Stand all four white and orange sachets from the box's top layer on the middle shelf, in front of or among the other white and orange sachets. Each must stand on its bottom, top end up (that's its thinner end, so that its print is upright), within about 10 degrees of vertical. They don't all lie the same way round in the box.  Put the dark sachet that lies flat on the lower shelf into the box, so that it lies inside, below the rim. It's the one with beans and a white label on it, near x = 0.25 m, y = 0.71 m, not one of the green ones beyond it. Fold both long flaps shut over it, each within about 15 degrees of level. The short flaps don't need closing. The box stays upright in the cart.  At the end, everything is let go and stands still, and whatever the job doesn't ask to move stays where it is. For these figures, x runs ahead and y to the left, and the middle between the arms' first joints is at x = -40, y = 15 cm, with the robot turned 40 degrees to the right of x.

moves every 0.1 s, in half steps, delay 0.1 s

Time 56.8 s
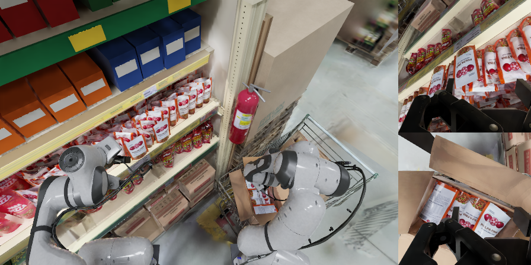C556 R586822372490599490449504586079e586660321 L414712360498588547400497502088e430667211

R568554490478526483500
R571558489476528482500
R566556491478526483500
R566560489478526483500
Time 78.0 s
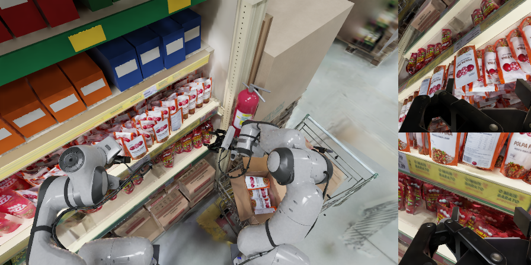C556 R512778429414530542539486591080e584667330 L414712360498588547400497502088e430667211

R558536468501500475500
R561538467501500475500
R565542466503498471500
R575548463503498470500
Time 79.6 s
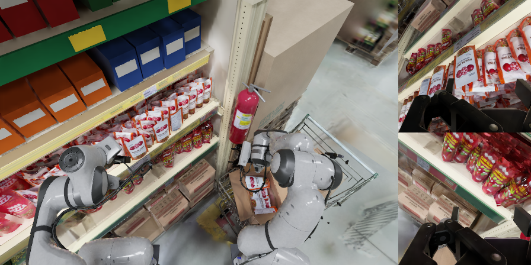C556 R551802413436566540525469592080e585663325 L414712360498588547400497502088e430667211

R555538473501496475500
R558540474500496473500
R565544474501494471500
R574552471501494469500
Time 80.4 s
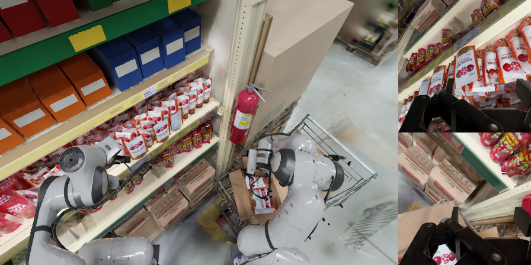C556 R570812405452578540515463592080e587663325 L414712360498588547400497502088e430667211

R557554480500496475500
R558556481500496475500
R564556482500498473500
R575562482501498471500
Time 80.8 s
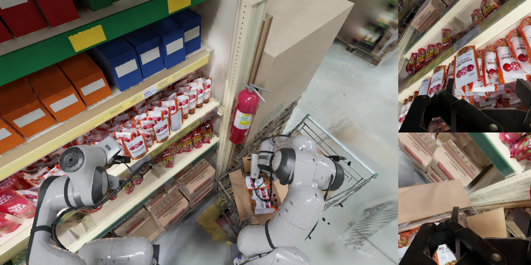C556 R579817402460583539510462592080e588665326 L414712360498588547400497502088e430667211

R558552489501498477500
R562556490501498475500
R569560488500498473500
R580564485499498468500
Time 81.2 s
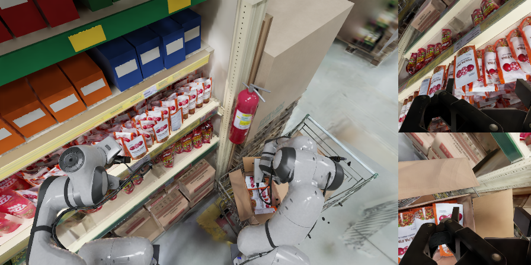C556 R588823398469587539505460592080e589667328 L414712360498588547400497502088e430667211

R562556490500498475500
R562562490500496475500
R564568489498496472500
R574576485497496470500e483560553
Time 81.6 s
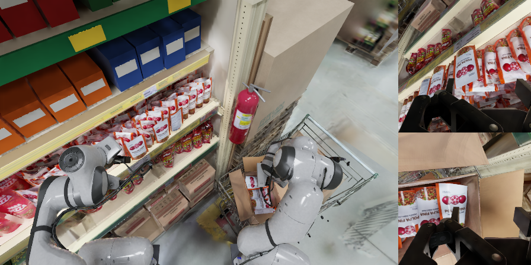C556 R598828396478589540500459591080e591671331 L414712360498588547400497502088e430667211

R557566491498496474500
R550576493496496478500
R542586499496496478500
R546598500498496479500
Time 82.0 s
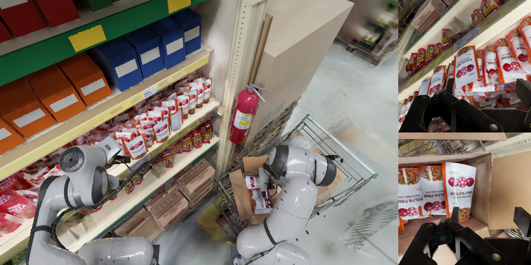C556 R607837393488591540495459591080e589678337 L414712360498588547400497502088e430667211

R537584501497496482500
R528590505498496487500
R520588508499498489500
R515584511499498491500
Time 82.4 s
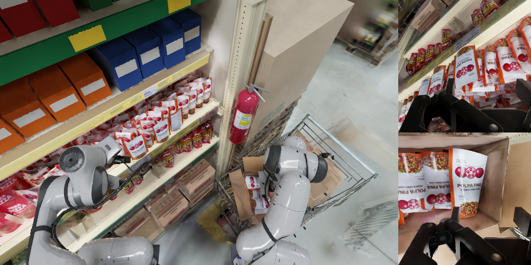C556 R611846392492592539493460591080e588685342 L414712360498588547400497502088e430667211

R512580508499498491500
R510570507499498491500
R510562507499498491500
R508552507498498493500
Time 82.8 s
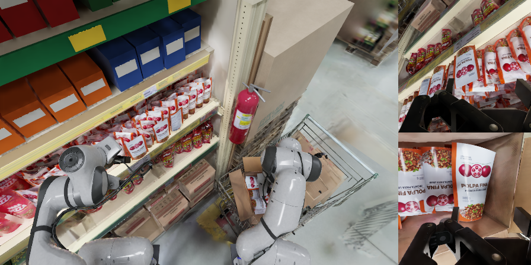C556 R612855393493592540492460591080e588693345 L414712360498588547400497502088e430667211

R508546507498498493500
R507542504498498493500
R507540504498498493500
R506540502498498493500
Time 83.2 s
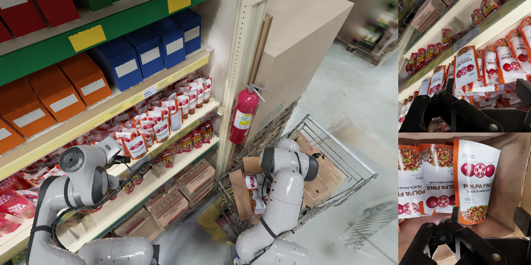C556 R612859394494592539492460591080e588697347 L414712360498588547400497502088e430667211

R504536501500498494500
R504532501499498496500
R504526499497498495500
R504522499497498495500e484522512
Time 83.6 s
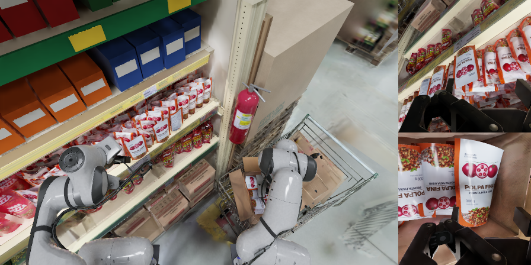C556 R612861394494592540492460591080e587699348 L414712360498588547400497502088e430667211

R504518499497498495500e484520510
R504518499497498495500
R501516498
R501514498
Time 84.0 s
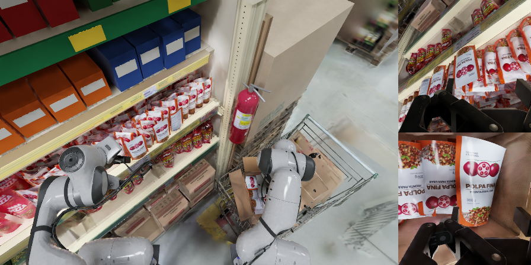C556 R612862395494592539490461591080e587700349 L414712360498588547400497502088e430667211

R503508499
R504502499
R504498501
R503496499
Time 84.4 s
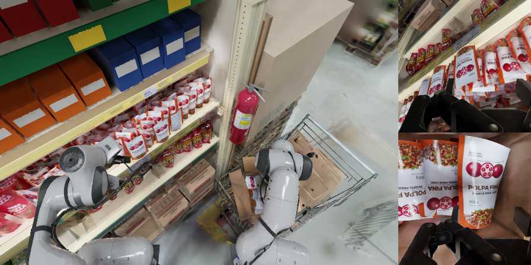C556 R612864394495592539490461592080e585702349 L414712360498588547400497502088e430667211

R501496498
R499496497
R499496497
R499496497
R499496497
R499496497
R499496497
R499496497
R499496497
R498496499
R498496499
R498496499
R498496499
R498496499
R497516510
R495536522
R496562534500502500500
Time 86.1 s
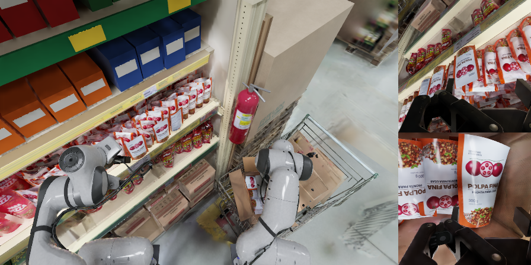C556 R612864395495592539490461592080e585703350 L414712360498588547400497502088e430667211

R500582542
R503586537
R505588531
R506582527
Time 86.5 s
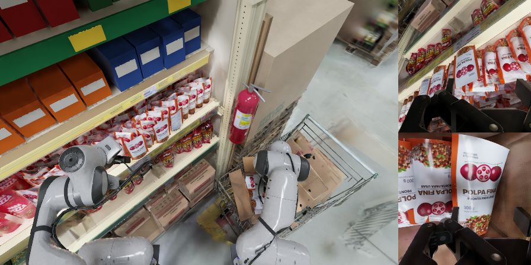C556 R611871399495592539489460591080e585709351 L414712360498588547400497502088e430667211

R507574525
R505566525
R505552518
R503548516
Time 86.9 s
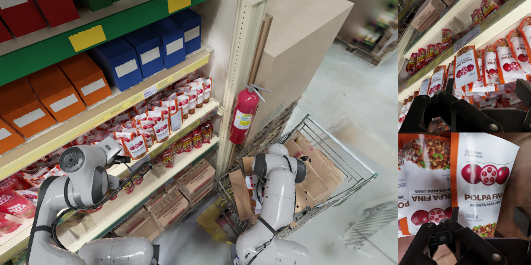C556 R611877402496592540490460591080e585717352 L414712360498588547400497502088e430667211

R503544511
R503544509
R501544509
R500546508
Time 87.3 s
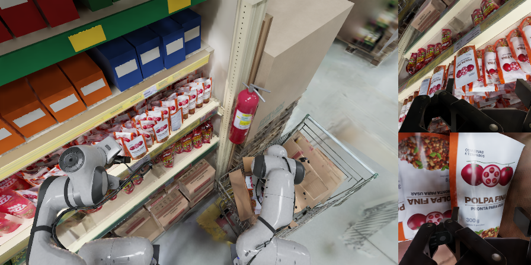C556 R611880403496592540490460591080e585720352 L414712360498588547400497502088e430667211

R500542506
R500538506
R501532504
R501526504
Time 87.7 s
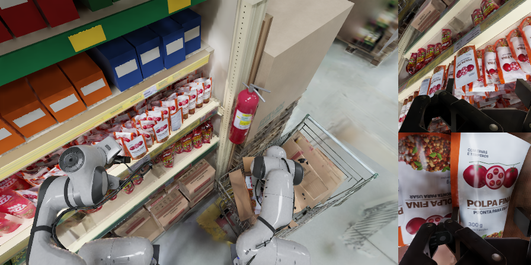C556 R611883403496592540491460591080e585722352 L414712360498588547400497502088e430667211

R501524504
R501524504498502499460
R499522502498502499460
R499518502498500499460
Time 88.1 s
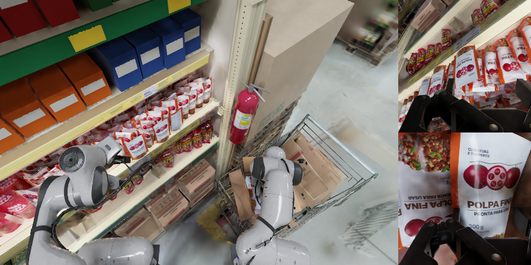C556 R611884404496592539491460591073e585724352 L414712360498588547400497502088e430667211

R504510501498500499460
R506502502500500500460
R506502502502500501460
R504504499502500501460
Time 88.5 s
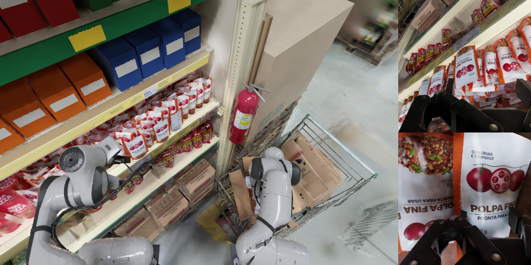C556 R610885404496592538491462592059e584725352 L414712360498588547400497502088e430667211

R504502499
R504502499
R504502499
R504502499
R504502499
R504502499
R504502499
R504502499
R504502499
R503502499
R503502499
R503502499
R497478497
R491456495
R490412491
R490370486
R490326484
R490344486
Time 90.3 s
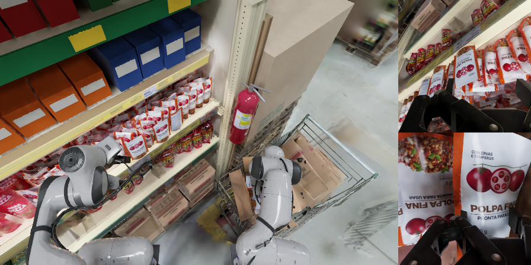C556 R611880404497592538491462592059e583721352 L414712360498588547400497502088e430667211

R488330479
R475324471504498508490
R474358471502498507490e500356460
R465346470505500512490e505346445
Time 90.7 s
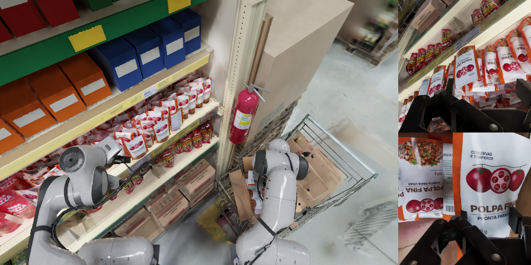C556 R611862404497592539491461592059e583704350 L414712360498588547400497502088e430667211

R443340469508500521490
R444370472508498521490
R426360475512498529490
R407362477518500537490
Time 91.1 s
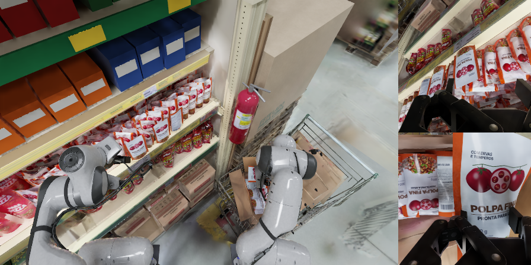C556 R607847403492591540494460591059e584689345 L414712360498588547400497502088e430667211

R383360478523500547490
R407384477518498537490
R403388476519498540490
R394390477522500545490
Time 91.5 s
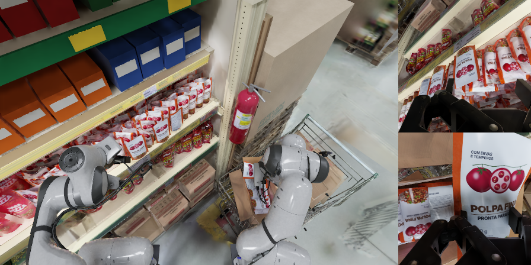C556 R595835403477586546503453588059e586678338 L414712360498588547400497502088e430667211

R376388480524500550490
R370382480526500552490
R369378484525500554490
R370374487525502554490
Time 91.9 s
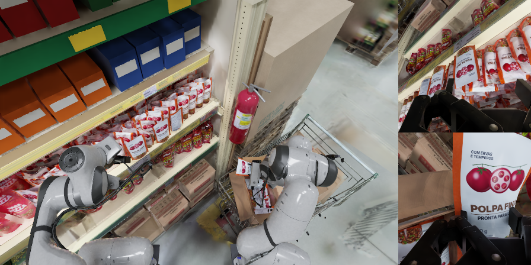C556 R578825403459573555516447583059e588672333 L414712360498588547400497502088e430667211

R370370493525504554490
R372368500524506551490
R373366511523510553490
R376364522521512553490
